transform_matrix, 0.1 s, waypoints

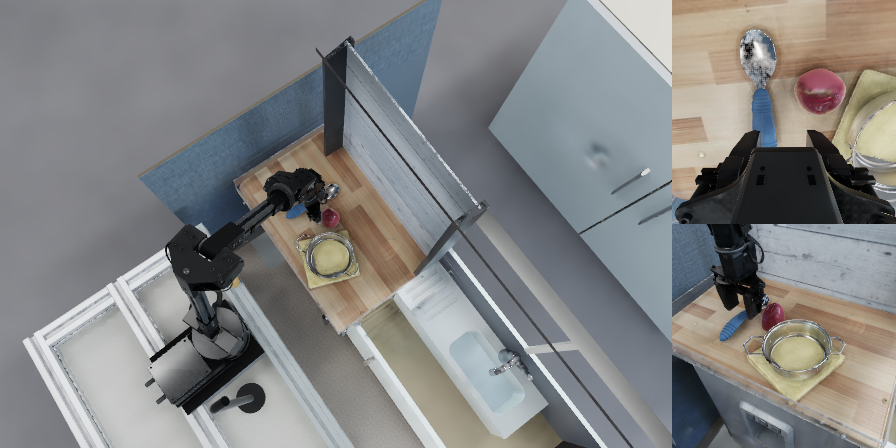R 290 94 52, -2 0 -100, -18 -98 1, 36. Camera 125 -196 1110, 17 21 -96, 77 -64 0
matrix: 0.984 -0.175 -0.018 0.290 -0.175 -0.985 -0.004 0.094 -0.017 0.007 -1.000 0.052; gripper: 0.036

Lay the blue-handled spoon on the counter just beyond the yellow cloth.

matrix: 0.987 -0.161 -0.011 0.293 -0.161 -0.987 -0.010 0.101 -0.009 0.011 -1.000 0.049; gripper: 0.037
